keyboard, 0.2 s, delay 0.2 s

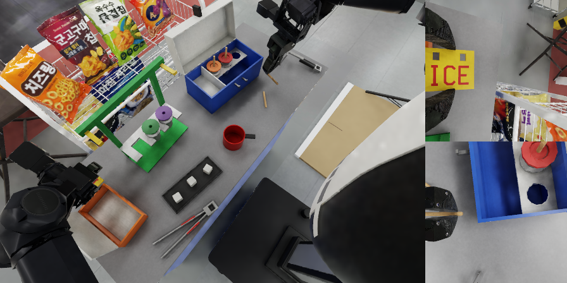R 211 630 587, -9 99 6, 79 4 61, 6. L -381 636 164, -39 89 25, 55 1 84, 66. Camera 704, 0 91 42, 100 0 0

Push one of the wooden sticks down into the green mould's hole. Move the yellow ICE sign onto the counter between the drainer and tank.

R> a12 r9 s11 i2 q2 j4 x6 L> d48 f1 s8 e2 x41
